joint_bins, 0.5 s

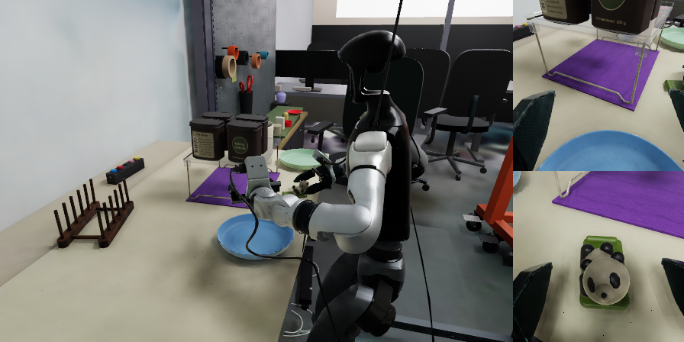R joints 31 -20 -11 -27 15 7 36, 201 -157 31, 81 47 -33, 50 -87 -1, 85. L joints -3 66 -6 -20 -56 2 -35, 277 106 139, 51 -84 -18, -86 -52 2, 85. Camera -10 859 506, 31 -87 -38, -94 -34 0

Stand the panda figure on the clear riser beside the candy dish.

121 128 132 133 124 129 126 232 128 128 128 128 128 128 128 254
